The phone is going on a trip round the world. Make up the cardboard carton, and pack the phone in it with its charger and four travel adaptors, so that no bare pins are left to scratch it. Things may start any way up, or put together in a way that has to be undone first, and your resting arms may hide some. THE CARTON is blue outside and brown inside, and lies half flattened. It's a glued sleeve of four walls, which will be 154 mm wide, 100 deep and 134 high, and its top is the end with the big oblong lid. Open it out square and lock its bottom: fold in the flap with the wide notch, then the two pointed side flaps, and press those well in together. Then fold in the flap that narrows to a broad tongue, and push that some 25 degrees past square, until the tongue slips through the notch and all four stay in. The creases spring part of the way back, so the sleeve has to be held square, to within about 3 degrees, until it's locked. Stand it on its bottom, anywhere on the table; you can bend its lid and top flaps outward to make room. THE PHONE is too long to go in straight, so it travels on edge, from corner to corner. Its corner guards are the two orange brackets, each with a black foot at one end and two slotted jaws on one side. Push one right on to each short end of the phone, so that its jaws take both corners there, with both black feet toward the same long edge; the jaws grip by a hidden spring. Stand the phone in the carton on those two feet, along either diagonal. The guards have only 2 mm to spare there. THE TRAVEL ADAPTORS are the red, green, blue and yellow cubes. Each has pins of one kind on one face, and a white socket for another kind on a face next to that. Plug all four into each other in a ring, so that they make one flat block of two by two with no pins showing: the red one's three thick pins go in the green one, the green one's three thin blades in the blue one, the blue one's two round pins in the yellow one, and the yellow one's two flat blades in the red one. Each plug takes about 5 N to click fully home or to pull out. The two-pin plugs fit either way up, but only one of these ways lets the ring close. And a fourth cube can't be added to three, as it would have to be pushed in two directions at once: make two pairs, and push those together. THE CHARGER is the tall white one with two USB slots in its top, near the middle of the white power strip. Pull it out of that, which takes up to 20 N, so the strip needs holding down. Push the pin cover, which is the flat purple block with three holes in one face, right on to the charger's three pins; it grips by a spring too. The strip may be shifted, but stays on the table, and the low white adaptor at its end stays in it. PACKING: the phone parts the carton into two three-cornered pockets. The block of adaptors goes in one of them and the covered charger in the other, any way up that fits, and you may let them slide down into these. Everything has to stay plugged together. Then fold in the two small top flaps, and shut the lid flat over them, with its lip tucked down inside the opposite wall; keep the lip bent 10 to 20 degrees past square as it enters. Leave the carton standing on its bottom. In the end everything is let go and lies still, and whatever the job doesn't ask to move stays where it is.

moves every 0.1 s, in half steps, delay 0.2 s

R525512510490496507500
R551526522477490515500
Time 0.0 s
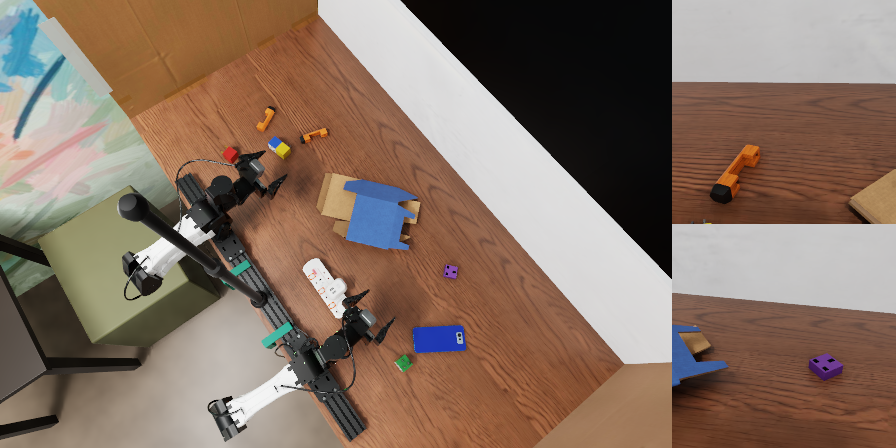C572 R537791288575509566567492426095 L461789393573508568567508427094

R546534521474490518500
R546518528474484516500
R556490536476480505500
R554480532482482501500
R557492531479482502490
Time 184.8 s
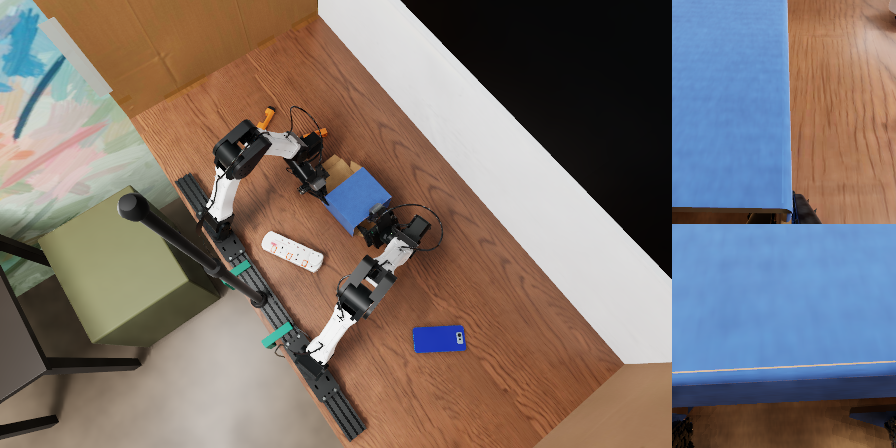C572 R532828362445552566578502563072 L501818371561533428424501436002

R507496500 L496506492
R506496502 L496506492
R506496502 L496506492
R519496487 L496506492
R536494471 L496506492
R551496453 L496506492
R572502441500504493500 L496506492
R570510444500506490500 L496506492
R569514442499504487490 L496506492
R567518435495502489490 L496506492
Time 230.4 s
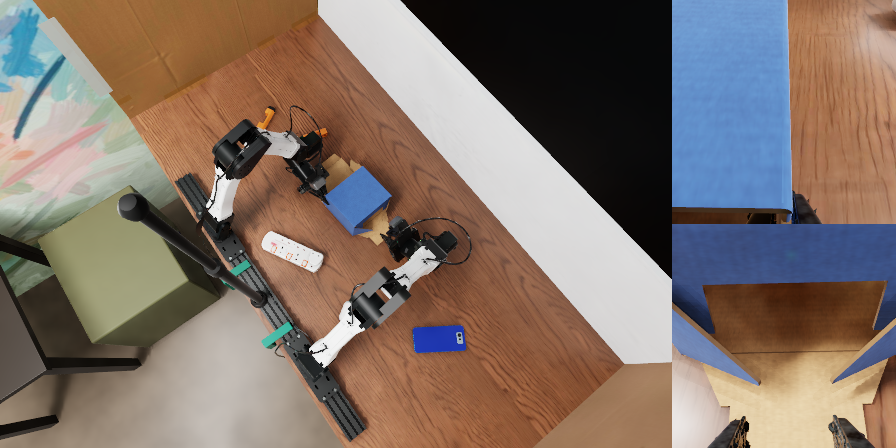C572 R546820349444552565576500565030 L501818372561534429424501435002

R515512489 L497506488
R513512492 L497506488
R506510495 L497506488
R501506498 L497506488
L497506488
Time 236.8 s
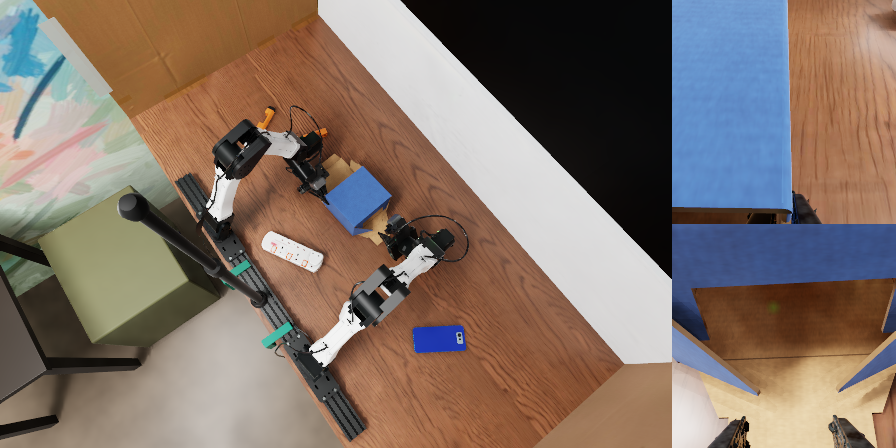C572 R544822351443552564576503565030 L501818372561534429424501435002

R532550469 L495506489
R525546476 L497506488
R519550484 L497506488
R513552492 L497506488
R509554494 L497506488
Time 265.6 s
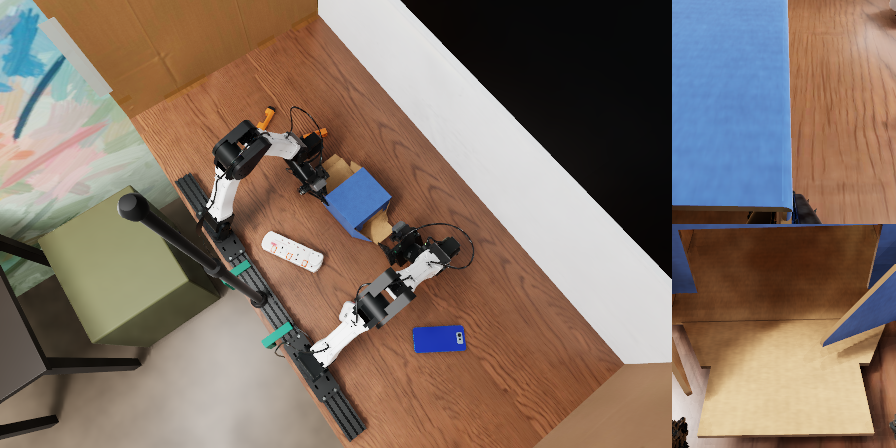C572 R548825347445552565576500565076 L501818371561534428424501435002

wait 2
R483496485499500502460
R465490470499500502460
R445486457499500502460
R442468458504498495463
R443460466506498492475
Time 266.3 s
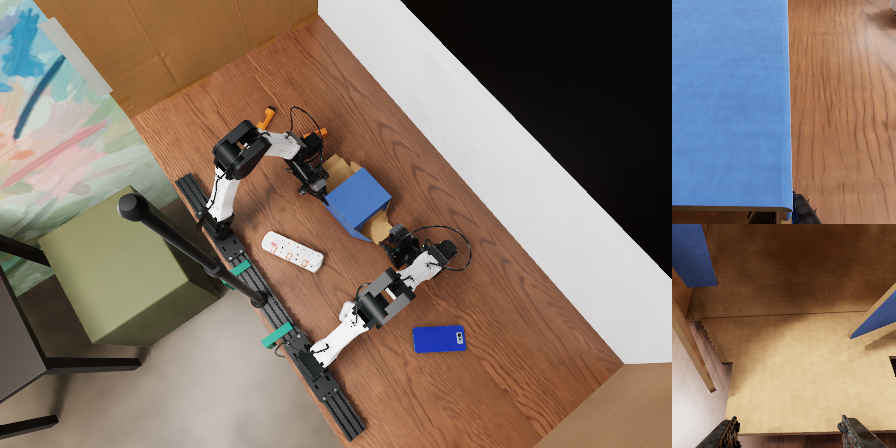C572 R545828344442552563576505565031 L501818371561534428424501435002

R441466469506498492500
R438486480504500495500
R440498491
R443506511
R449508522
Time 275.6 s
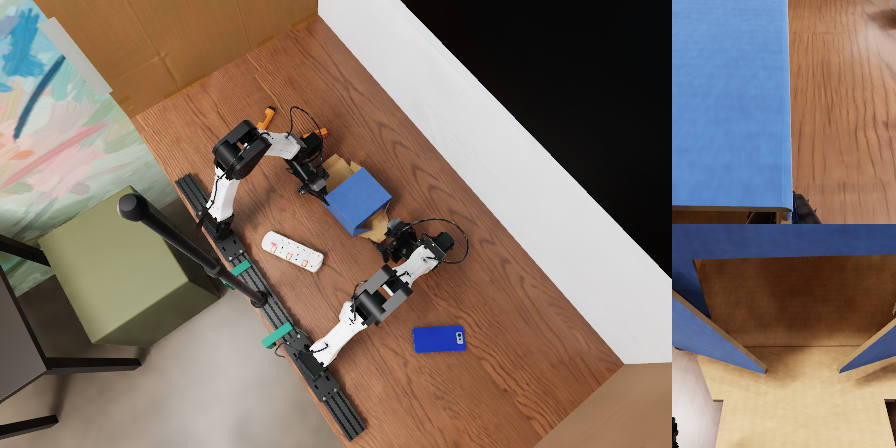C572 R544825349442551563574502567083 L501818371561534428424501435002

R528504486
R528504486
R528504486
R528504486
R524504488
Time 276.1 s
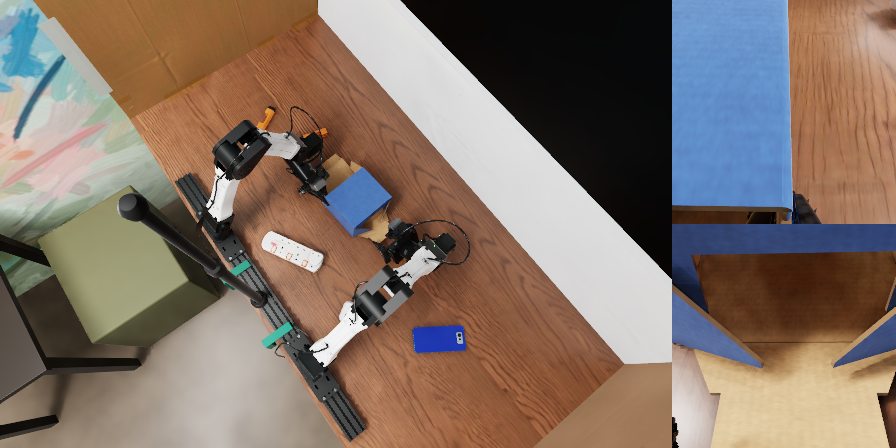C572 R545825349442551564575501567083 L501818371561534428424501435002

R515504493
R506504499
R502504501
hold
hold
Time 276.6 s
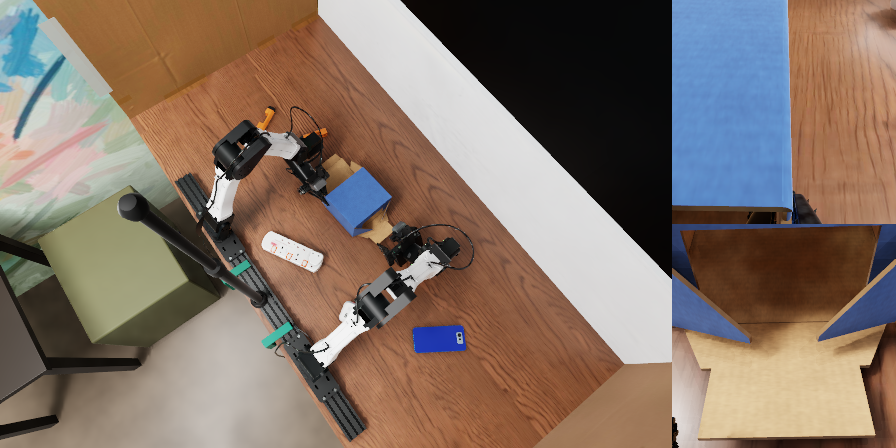C572 R548825347444551566576500565083 L501818371561534428424501435002

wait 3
R511500488497500500469
R520500475497500500469
R528506468500500497462
R529510467501498496476
R514524481501498496489
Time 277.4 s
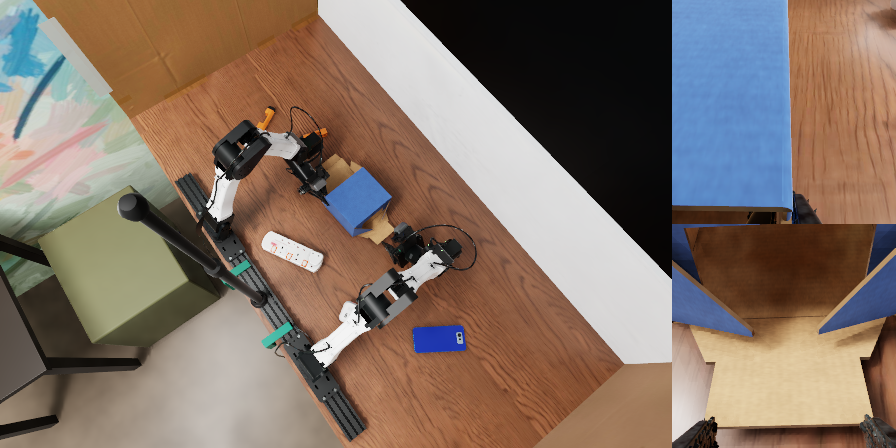C572 R550825345444551565576502565047 L501818371561534428424501435002

R503536492501496496500
R494540498
R492544497
R492532497
R491520496
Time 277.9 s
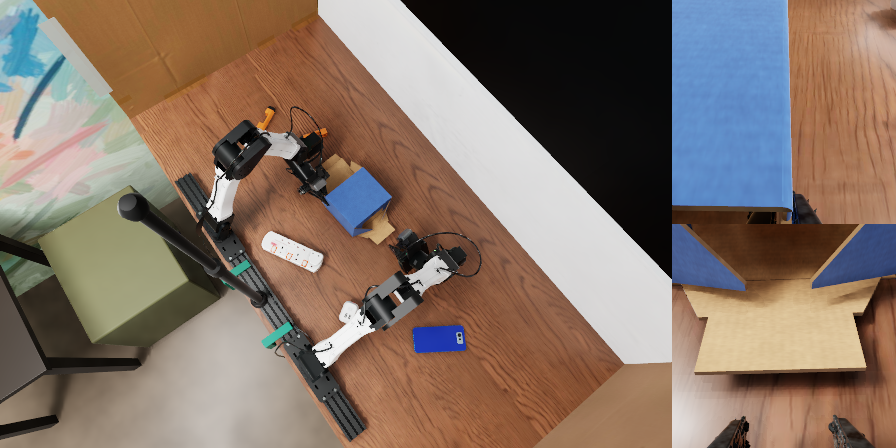C572 R553829342444551566576501565030 L501818371561534428424501435002

R483518503
R479520509
R469520515
R460518518494498505500
R454512523493498507500
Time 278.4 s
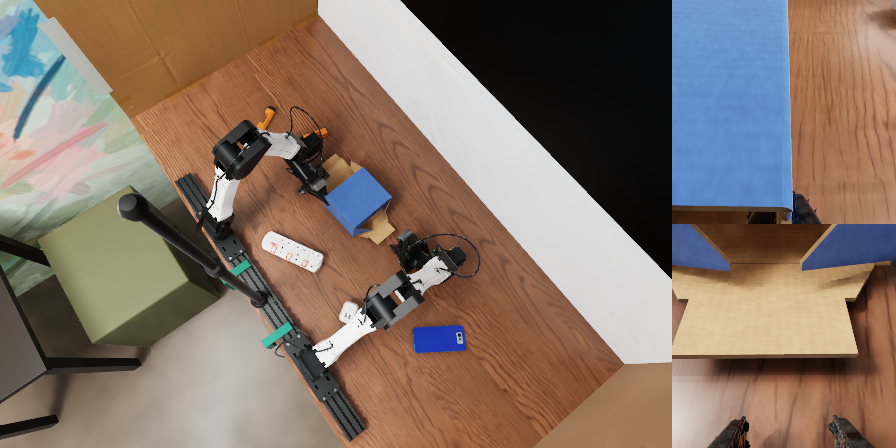C572 R554832344445551567576497565030 L501818371561534428424501435002

R455506524493500507500
R460502521494502505500
R464500516492500504500
R467496508490500503500
R472492504490498500500
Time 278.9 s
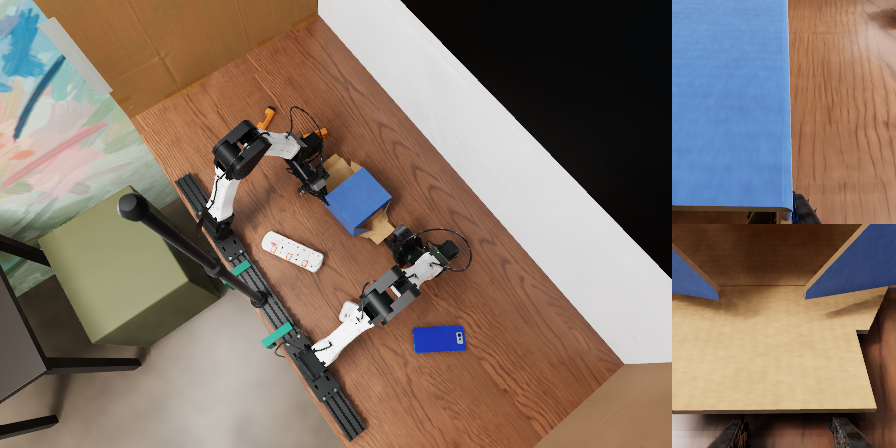C572 R550834349444549567576498565030 L501818371561534428424501435002

R471482506491498499500
R471474509492498497500
R469466512495498496500
R472458514
R473452517
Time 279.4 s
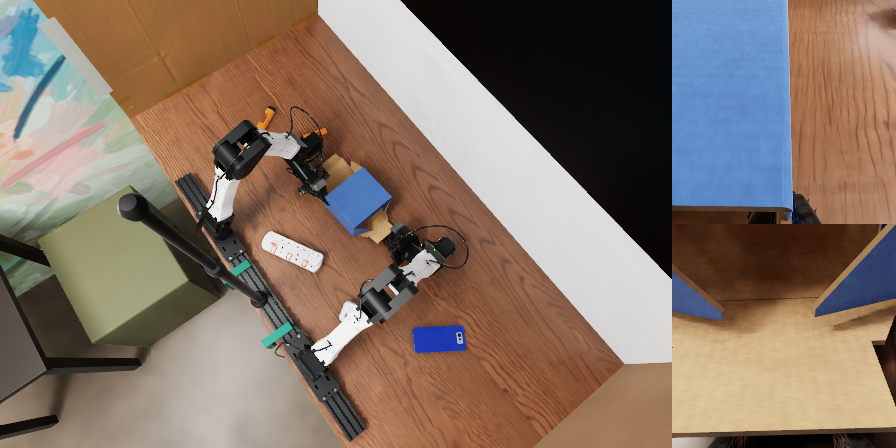C572 R548834350444549566577501564030 L501818371561534428424501435002

R473446520
R471444523
R470446525
R468448524
R463442527
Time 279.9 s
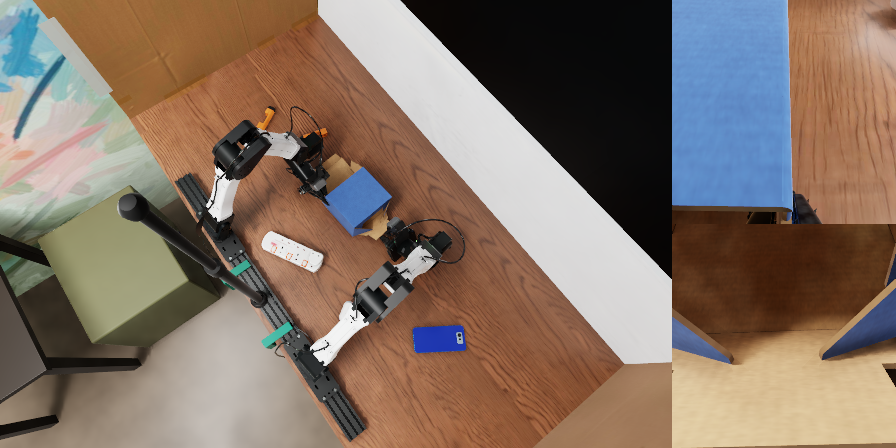C572 R545831352444552565576502564030 L501818371561534429424501435002

R462438529
R459434529506496502500
R460438525508494503500
R466444520509496501500
R474450516509496501500
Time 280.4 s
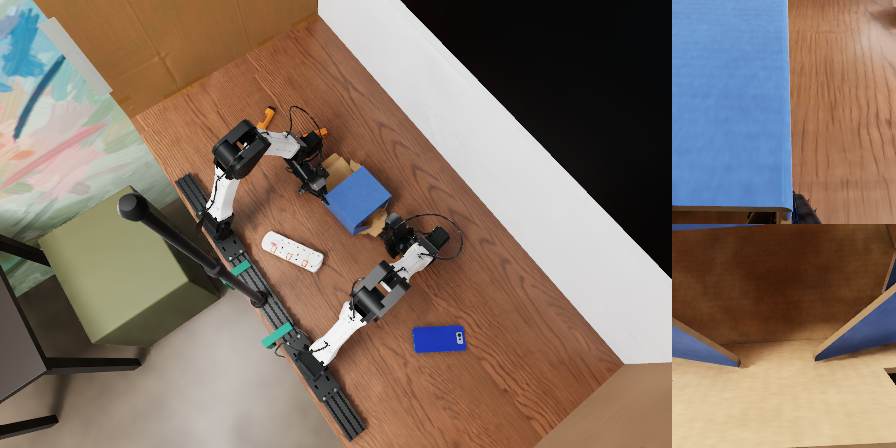C572 R544830355445554564577503564030 L501818372561534429424501435002

R478450514509496501500
R478450514509496501500
R478450514509496501500
R479454512509498501500
R485466507
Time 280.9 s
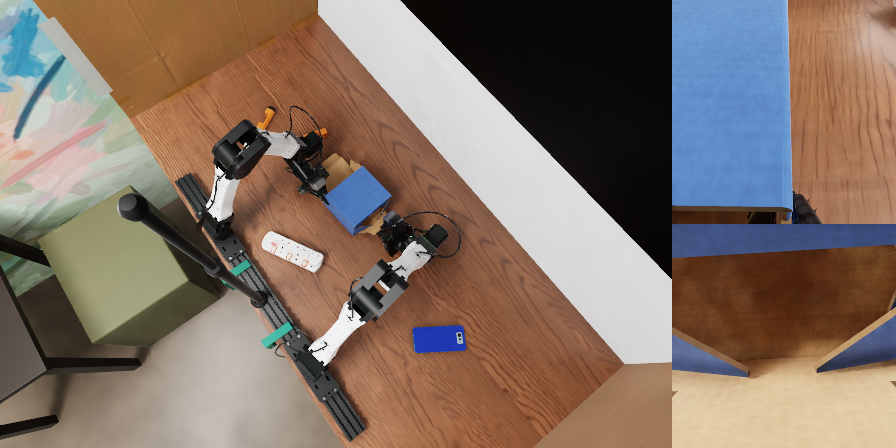C572 R542828356445554564577502564030 L501818372561534429424501435002

R493484503
R496494502
hold
hold
R491496513
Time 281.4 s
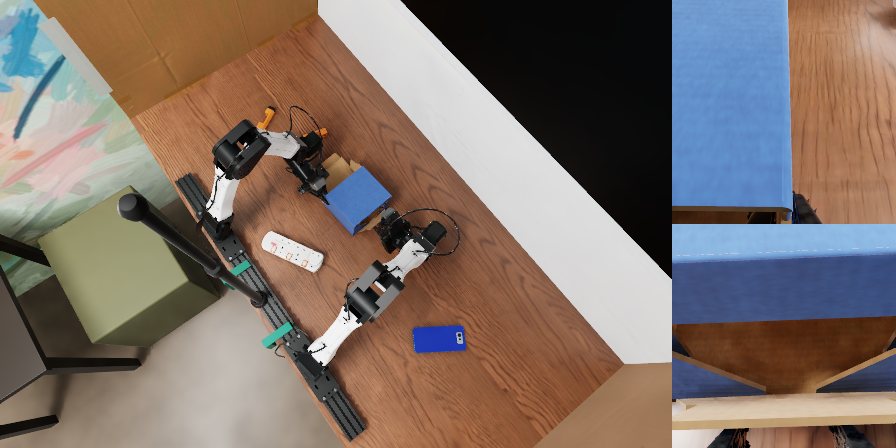C572 R540823357444552565576501565030 L501818372561534429424501435002

R481490526501498498500
R475492534
R475494534
R479500529
R480504528
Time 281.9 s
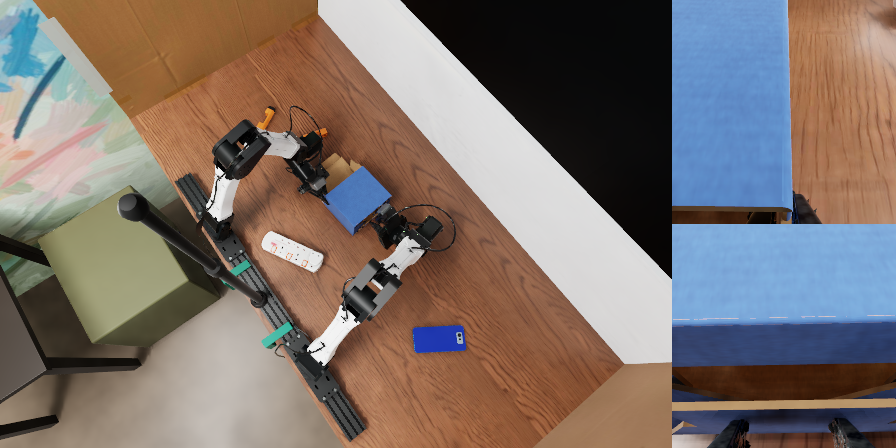C572 R537822361443550565575500566030 L501818372561534429424501435002

R479506529
R471508533 L501500496
R464512536494498498500 L499500494
R463514535494498498500 L500500493
R465518534494498498500 L499500494
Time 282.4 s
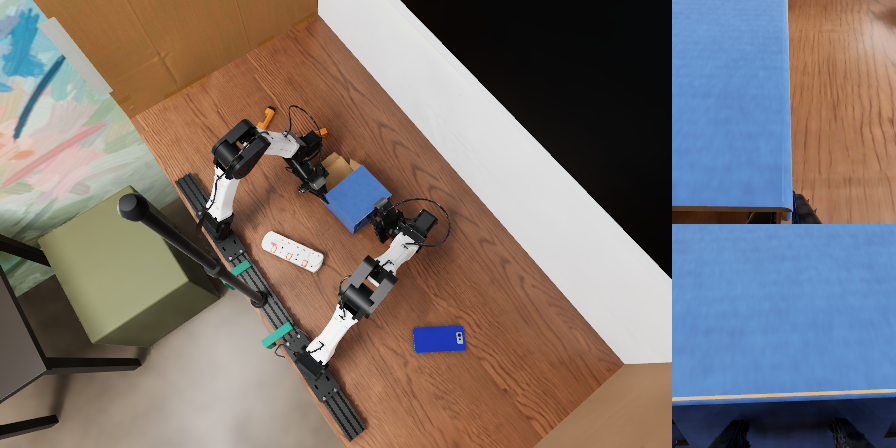C572 R534821366444550566576500565030 L501818373562535429425501434002

R469520532 L499500494
R475520524 L499500494
R476520520 L500500493
R475520517 L500500493
R475520517 L500500493
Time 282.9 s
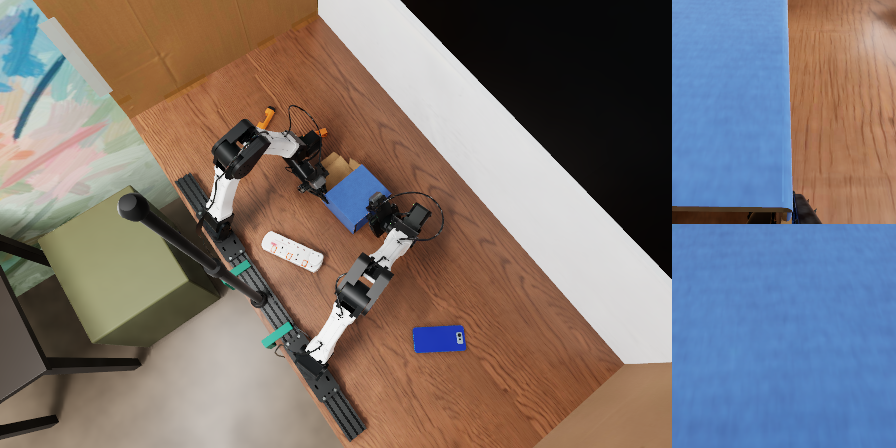C572 R531821369444550566576499564030 L501818373562534430425501434002

R475520517 L500500493
R475520517 L500500493
R496518495 L500500493
R517516473 L501500491
R521514468 L501500491
R544508460502498494500
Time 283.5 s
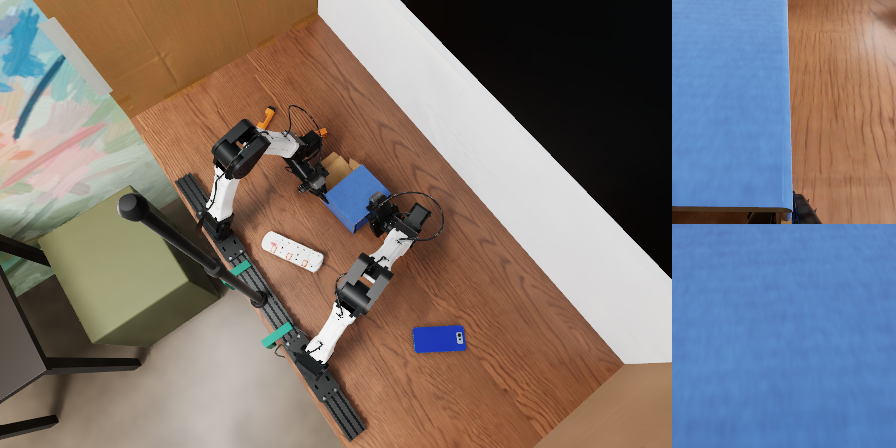C572 R531822369444550566577501564030 L501818373562535429425501434002

R562506449503500492500 L496500505
R561506457503500490500 L497500508
R568504461505502486500 L497500508
R564508463503500485500 L497500508
R562512459502500487500 L496500505
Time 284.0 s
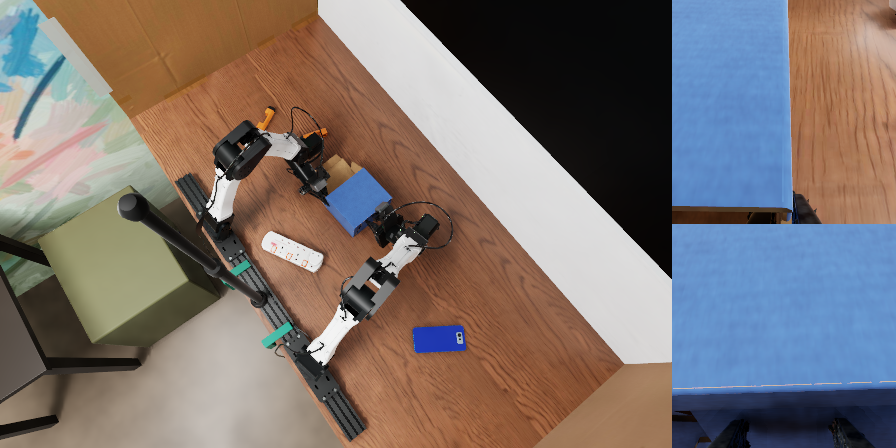C572 R535821360441549564575506565030 L502818371560535428423501436002

R562514466502500484500
R555522468501502486500
R548526471498500489500
R544530470496502492500
R546530474497502490500
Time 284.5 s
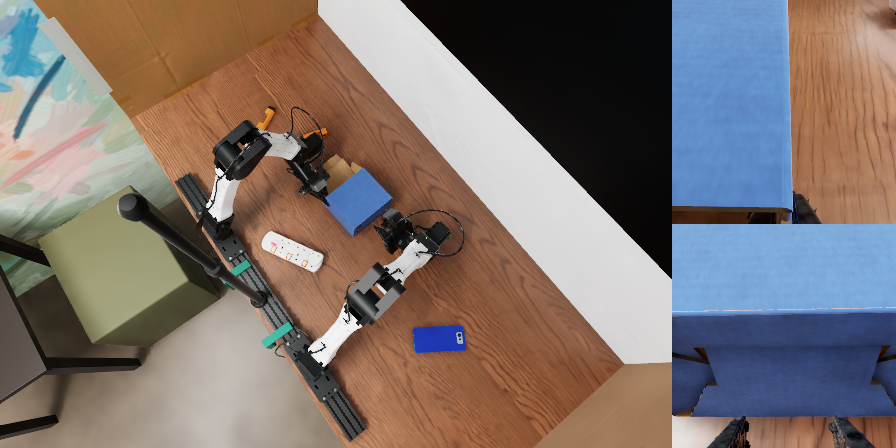C572 R540818355441548565575502566030 L502818371560535428423501436002

R543536475493502493500
R542536473493502493500
R542540473493502493500
R539546474492502494500
R535546479491502496500
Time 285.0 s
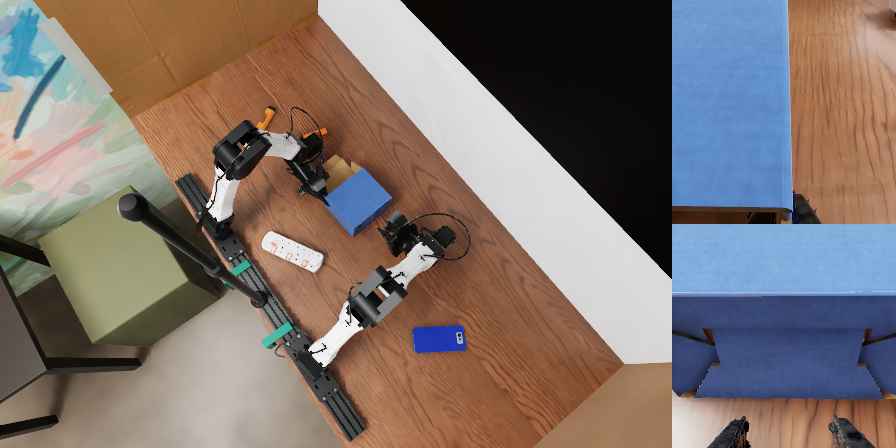C572 R543816352442548566575499566030 L501818371561534428423501436002

R530548482491502496500
R527552483490502497500
R527552483490504497500
R527552483490504497500
R522548484490504497500
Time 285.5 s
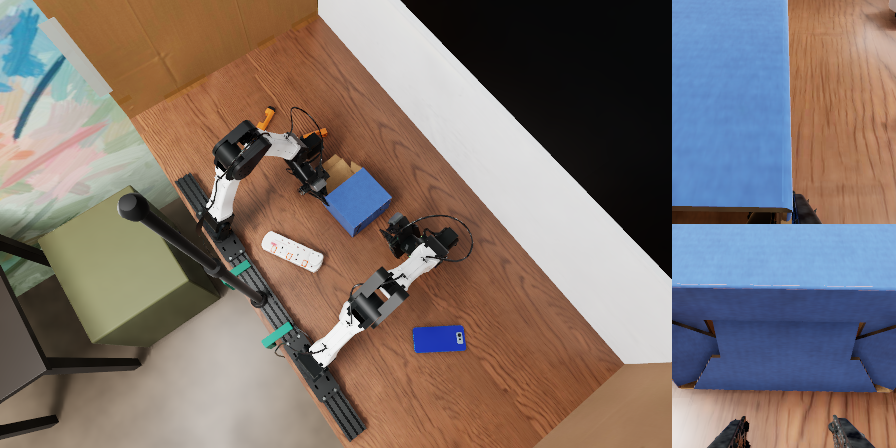C572 R544815351442548566574498567030 L501818371561534428423501436002

R515534489490502497500
R508516496495500496500
R504506501
hold
hold
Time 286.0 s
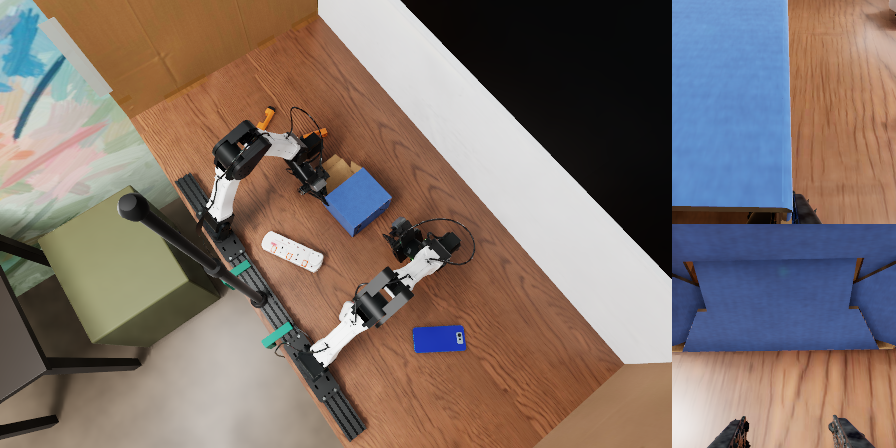C572 R548821349444551565576500566030 L501818371561534428423501436002

hold
hold
R517484480 L500488500502502501498
R532468459 L498474499505502504498
R533472467 L503474500
R529470460506502499500 L504464498520504507498
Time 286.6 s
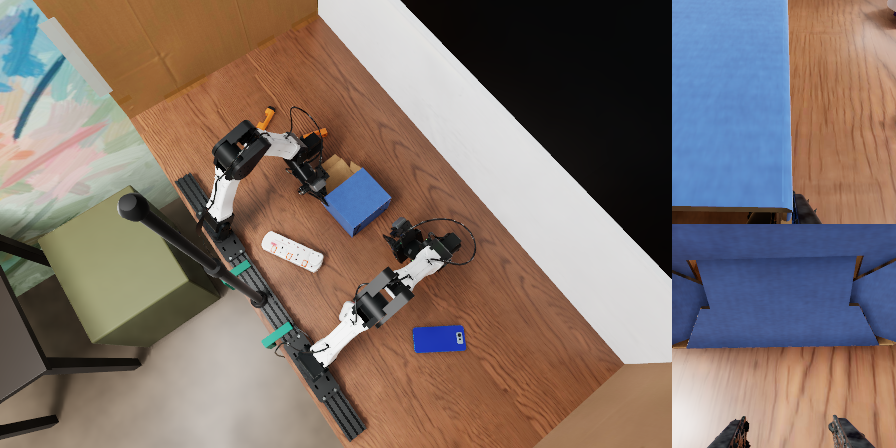C572 R548820347443551564576503565030 L501818371560535428423500436002

R512468447503500507500 L501448491528506513498
R491456441504504515500 L503444490533508516498
R479446448511510515500 L510450493535508513498
R458434452512512521500 L512460494531508512498
R441410472511512525500 L510466493529506514498
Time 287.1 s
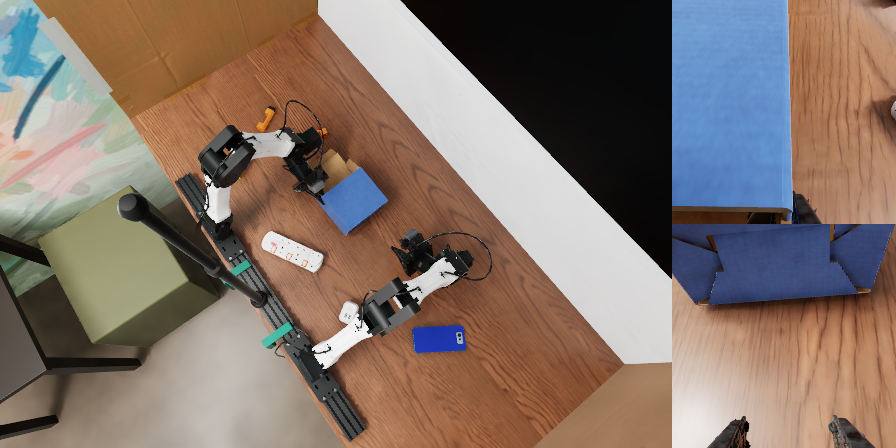C572 R553815337442549565577509563030 L498812370555549432422500437002

R439396493515514523500 L510464493529506511498
R435396505514516528500 L512460494530506510498
R437404526511516533500 L513460492529506511498
R440412548510516534500 L513462492529506511498
R437416560506516539500 L514464491529506511498
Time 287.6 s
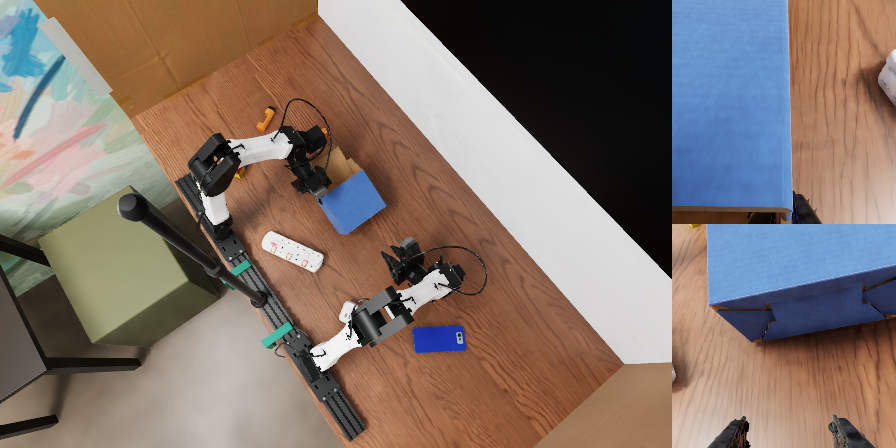C572 R543803330441536572580520556030 L496807368543570443419502441002

R442426569499516549500 L511464491530506510498
R453436572495516558500 L514466491530506510498
R456452572487516569500 L513466489530506510498
R462476566478514581500 L513468489533506512498
R471490570475512583500 L513468489535506513498
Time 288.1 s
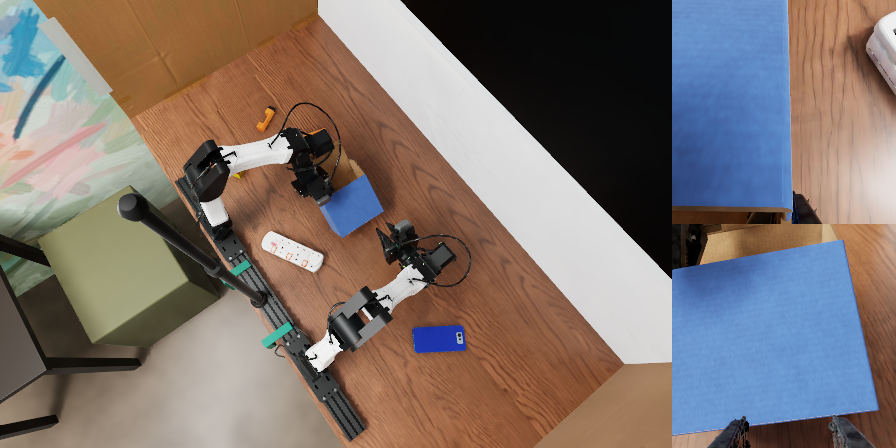C572 R540794347447522582585513552030 L495803366531584456416503446002

R477498562472510579500 L514470491530504510498
R476518540467506573500 L514472491535504510498
R475538514462504566500 L511474488538506513498
R482528501472504542500 L512476484543506516498
R486512502484502523500 L513482485544506517498
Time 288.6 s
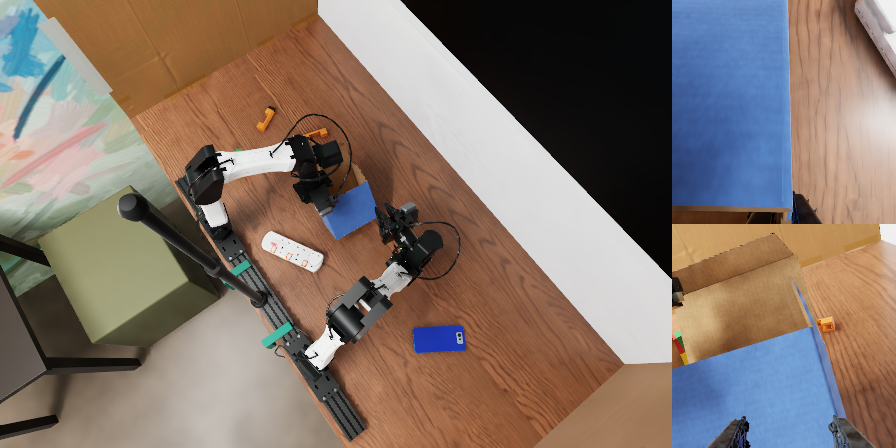C572 R538790359447508585581535547030 L494800363517595473413502452002

R486512502491502513500 L514492488546504518498
R486512502493502510500 L513502489546504521498
R487512501494500505500 L511512488548502522498
R492506501 L514516488548504522498
L514518488549504521498
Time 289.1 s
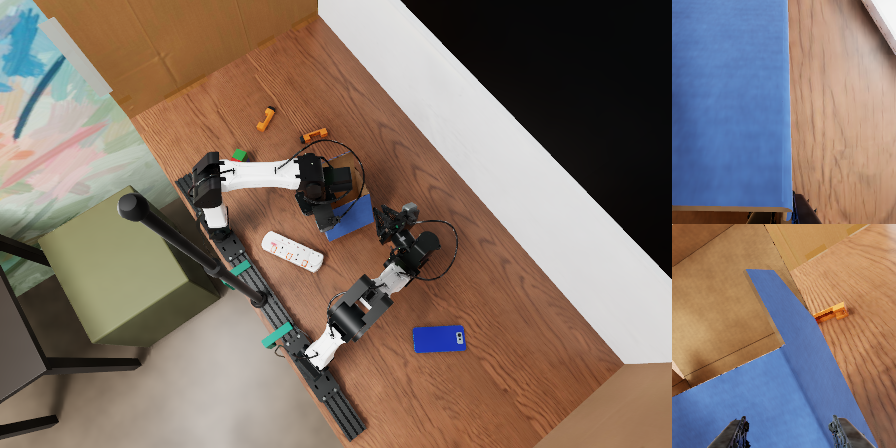C572 R537791359447508585576548543030 L493798359504600497409502459002

R500496500504500495500 L515520486549502521498
R498496499 L516520492538500513498
R498496499 L521520498525498503498
R497496500 L519518501514498498498
R496496505 L517522500510498497498
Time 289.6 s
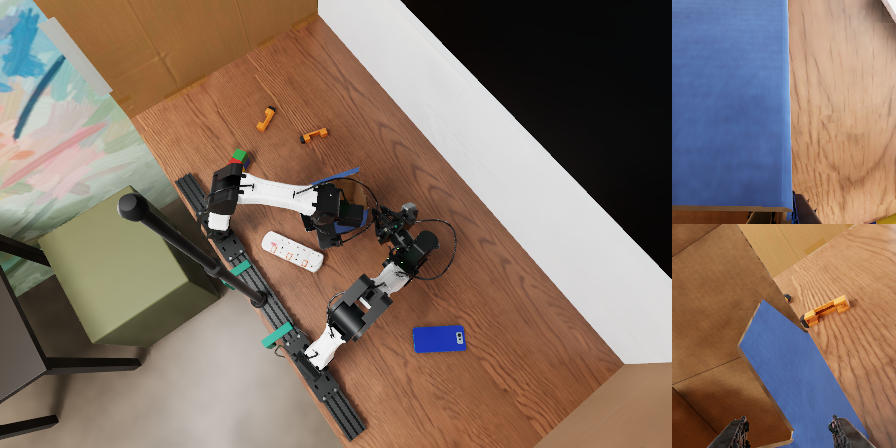C572 R537793359447509585575551541030 L492802354486596526407497464002

R484498525 L512522497
R473500544 L506522495
R466506557 L505518494502500504514
R470512562495502506500 L506518492502502504514
R486510554495506506500 L506500492502502504510
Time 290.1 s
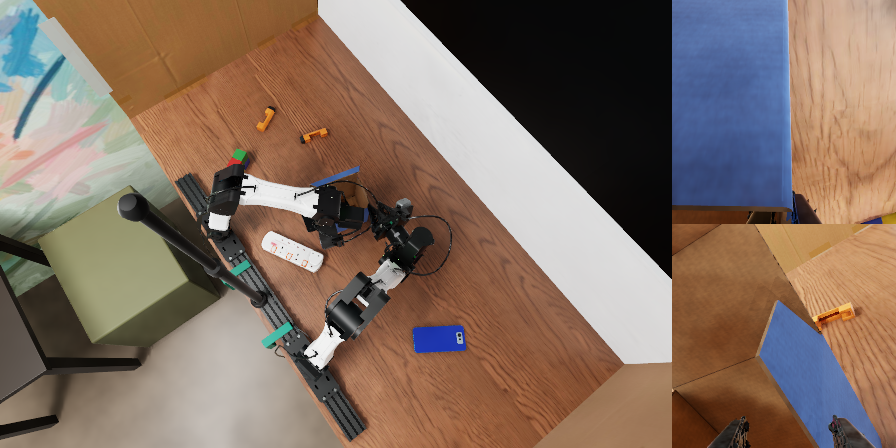C572 R532792363446508584576547545030 L493803356488595530407500463004

R497502545496506505500 L505482494
R509496529498506503500 L509468494
R513494519 L517458493
R521498515 L516472492499500484500
R528500516 L511486491500502473500
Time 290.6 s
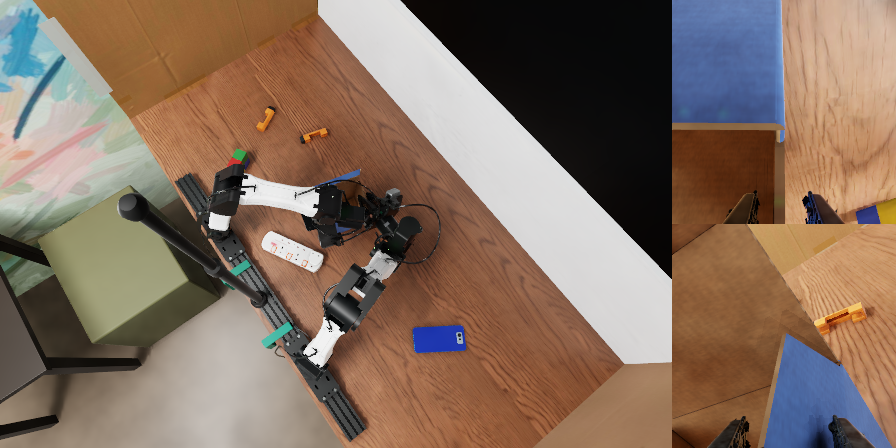C572 R527794370446509584575549544030 L492800356486594531407498463015

R534502517 L502492494501502461500
R537506517 L489486495500504456500
R538508515 L488484496501504454500
R542508513 L488488496501504454500
R545510510 L486494495503506455500
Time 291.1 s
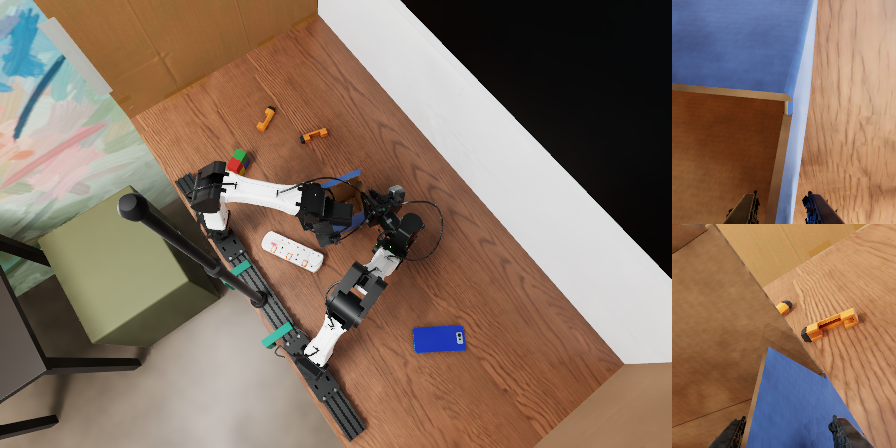C572 R529794372446509584576549544030 L494799356508595531409520464015

R547512510 L485496497503508458500
R544516507 L485496497505510459500
R543518506 L487498498506510457500
R543520506 L487500498508512459500
R543520506 L486502499508514461500
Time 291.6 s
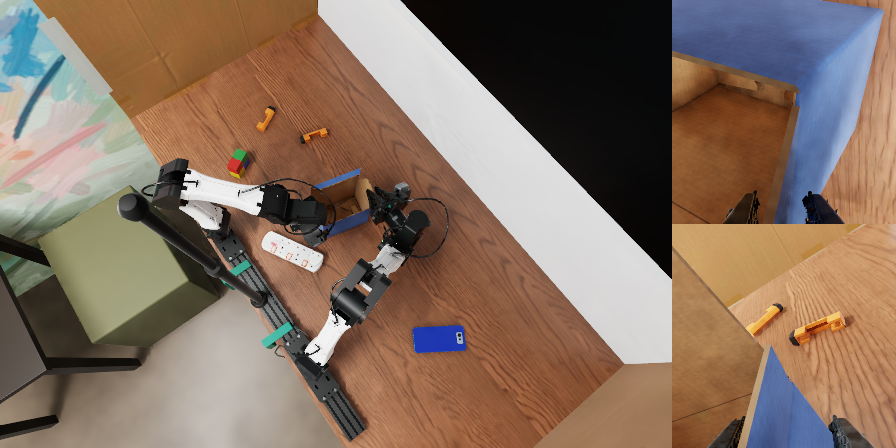C572 R534795375446509584576549543030 L492798356542585531421551466015

R539518504 L486504499510516463500
R538520503 L486506499511516461500
R532506493499506502500 L487506498511514471500
R525494486499506502500 L488508499510512483500
R533488462499506502500 L494506498507508493484
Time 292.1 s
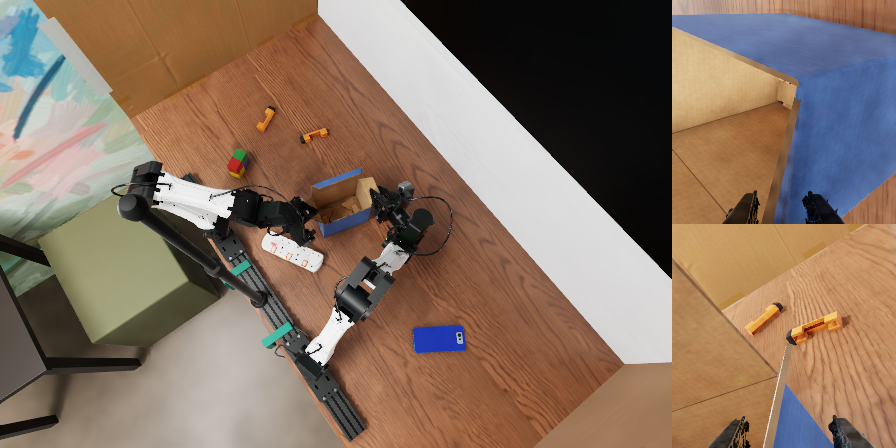C572 R536797376444508583575549545030 L490798357570564530441576473015

R543482440498506503500 L498504496506506499484
R556474422499506502500 L499502494
R559466415 L500504493
R541462436507500493500 L499504494
R490450456509496491500 L499504494
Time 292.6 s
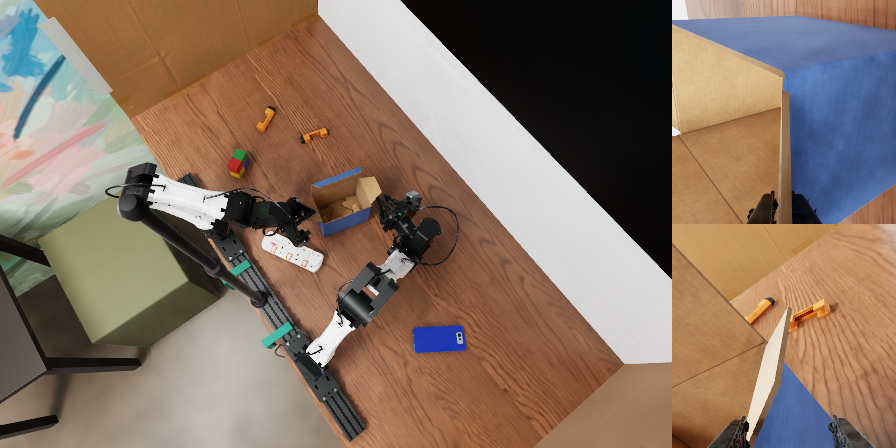C572 R542798368448510585575554539030 L489799357575559530445581478002

R448442470507494493500 L499504494
R439440475506494495500 L501502496
R431436482508494496500 L501502496
R429440483 L501502496
R440452484
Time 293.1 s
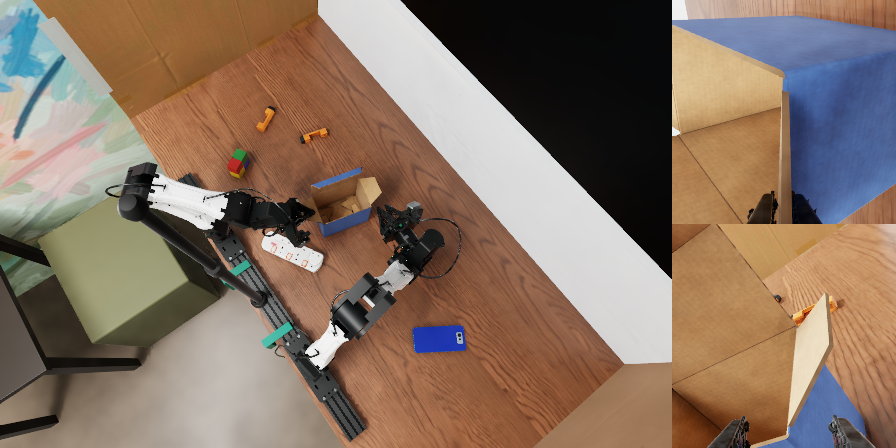C572 R539793360448510585576550541030 L489799357575559530445581479002

R446460510
R449468537
R459476539
R463480547496504505500
R469480557498506503500
